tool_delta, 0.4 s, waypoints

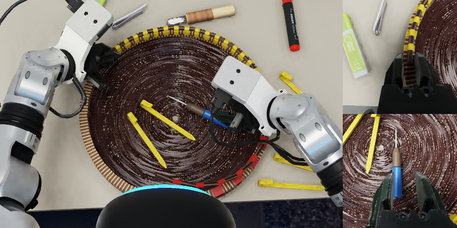R 75 817 328, -64 68 35, 48 0 88, 28. L -111 817 429, 51 67 54, 74 -1 -67, 14. Camera 864, -1 93 36, 100 1 0

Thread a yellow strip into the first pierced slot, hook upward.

R486510432499496503501 L500500500500500500486
